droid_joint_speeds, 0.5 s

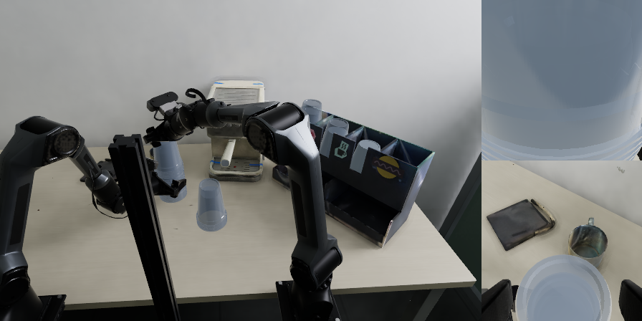R joints 39 111 -84 -1 16 3, 423 49 227, 63 50 -59, 62 -79 0, 78. L joints -31 123 -44 2 -56 -1, 417 52 72, 81 -50 -32, -52 -85 0, 99. Camera -363 -133 664, 82 -5 -56, -6 -100 0

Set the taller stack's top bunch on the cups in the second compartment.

[0.00, 0.00, 0.00, 0.02, 0.00, -0.02, 0.77, 0.00, 0.00, 0.00, 0.00, 0.00, 0.01, 0.49]
